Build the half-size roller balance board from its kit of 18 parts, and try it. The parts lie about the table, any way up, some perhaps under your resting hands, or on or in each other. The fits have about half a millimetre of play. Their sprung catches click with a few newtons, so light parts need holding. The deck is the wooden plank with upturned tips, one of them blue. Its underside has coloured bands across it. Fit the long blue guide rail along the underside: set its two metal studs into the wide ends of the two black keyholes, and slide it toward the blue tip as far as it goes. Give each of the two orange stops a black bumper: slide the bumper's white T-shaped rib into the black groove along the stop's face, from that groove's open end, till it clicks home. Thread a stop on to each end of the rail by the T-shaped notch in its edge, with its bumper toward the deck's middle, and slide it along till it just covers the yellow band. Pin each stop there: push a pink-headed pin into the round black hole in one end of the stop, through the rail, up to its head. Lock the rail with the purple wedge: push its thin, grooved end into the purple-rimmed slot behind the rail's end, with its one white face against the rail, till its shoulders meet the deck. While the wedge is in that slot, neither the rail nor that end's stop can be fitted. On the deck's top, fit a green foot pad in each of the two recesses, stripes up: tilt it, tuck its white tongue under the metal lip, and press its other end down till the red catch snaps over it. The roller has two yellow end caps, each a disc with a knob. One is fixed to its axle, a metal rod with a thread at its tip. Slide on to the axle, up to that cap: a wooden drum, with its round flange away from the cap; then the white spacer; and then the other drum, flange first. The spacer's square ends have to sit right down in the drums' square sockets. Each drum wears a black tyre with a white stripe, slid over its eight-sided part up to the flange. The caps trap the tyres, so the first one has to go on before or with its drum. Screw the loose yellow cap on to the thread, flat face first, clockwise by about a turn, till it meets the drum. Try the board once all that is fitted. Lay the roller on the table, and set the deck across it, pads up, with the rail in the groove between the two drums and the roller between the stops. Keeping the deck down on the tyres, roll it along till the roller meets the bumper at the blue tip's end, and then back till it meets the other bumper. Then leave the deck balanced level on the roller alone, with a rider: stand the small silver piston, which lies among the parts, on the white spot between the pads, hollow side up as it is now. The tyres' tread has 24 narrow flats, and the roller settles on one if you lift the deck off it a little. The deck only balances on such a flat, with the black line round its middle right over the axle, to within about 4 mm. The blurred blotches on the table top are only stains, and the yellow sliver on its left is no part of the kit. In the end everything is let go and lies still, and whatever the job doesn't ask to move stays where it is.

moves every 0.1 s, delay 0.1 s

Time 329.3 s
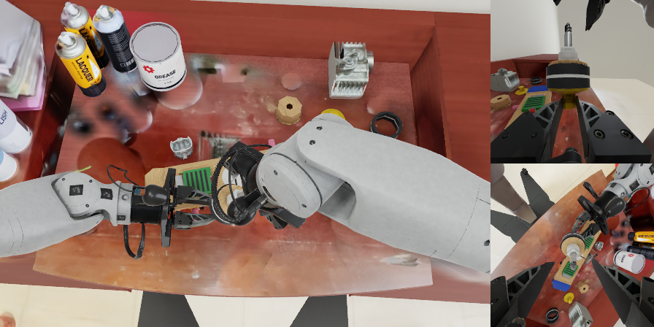C567 R504674311474595517436469570072e591602263 L494704314598521500500499400022e393633272

R500498500
R500498500
R500498500
R500498500
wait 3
R500502500499501500500e499499500
R499509501494504503500e498499502
R498519503488508506500e496500504
R500526506483513508500e494500506
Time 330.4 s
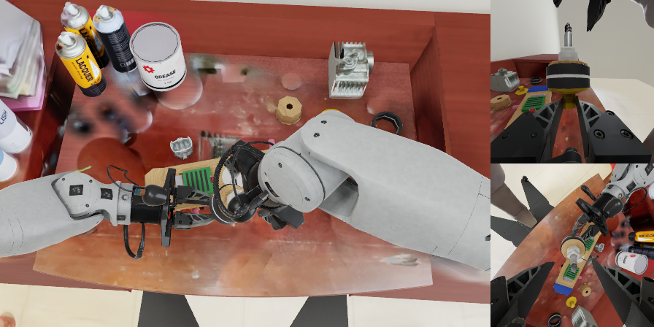C567 R503675311470595512440471574072e591602263 L494704314598521500500499400022e393633272

R501529512481517510500e494500507
R505530521482522512500e493501507
R509529530484526512500e494501506
R516527537487527511500e493501507
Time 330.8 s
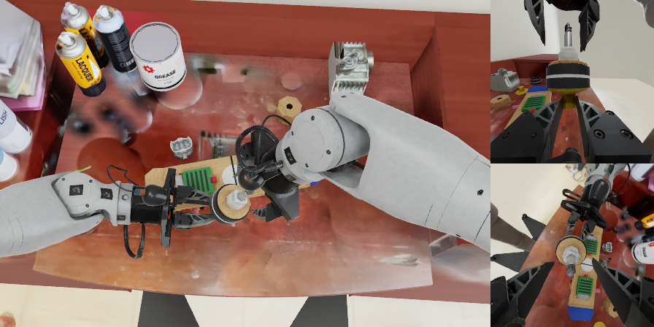C567 R503685317454589499467484593072e589602266 L494704314598521500500499400022e393633272

R521525541490527509500e494501506
R525522541493525507500e494501506
R523517533496519505500e495500504
R517512521498512502500e497500503
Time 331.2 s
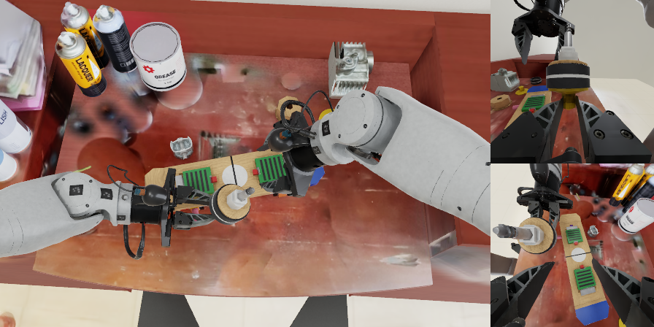C567 R511693333442581508505494600072e587603268 L494704314598521500500499400022e393633272

R508507508500504500500e499500502
R502503501
R501502500
R501502500
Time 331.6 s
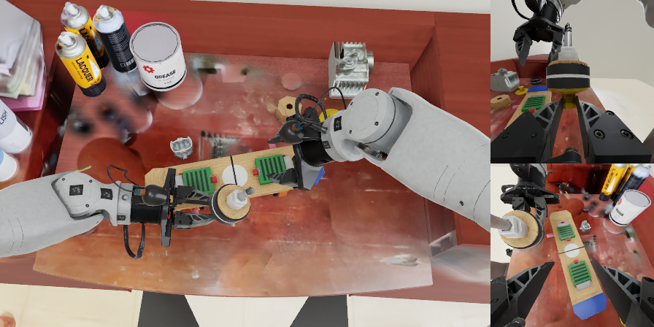C567 R514695336441580511512495599072e586603269 L494704314598521500500499400022e393633272

R500502499
R500502499
R501502500
R501502499
R500502499
R500502500
R500502499
R501502499
R501502500
R500502500
R499505505499503500500e497501504
R497511521499510503500e494507511
R497522541500518507500e490515520
R503534556499526508500e487523527
R512545564499531507500e484529531
